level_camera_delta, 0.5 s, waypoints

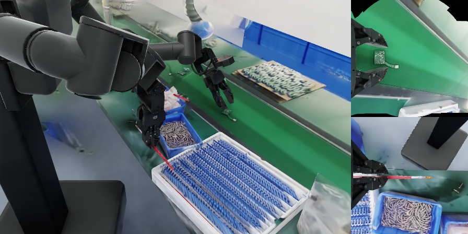R -73 646 760, -5 100 7, 85 0 53, 8. L 241 696 1086, 49 79 -37, -60 0 -80, 57. Camera 736, 1 58 82, 100 -1 0

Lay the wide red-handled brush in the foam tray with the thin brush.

R585491356495491496492 L500500500500500500501
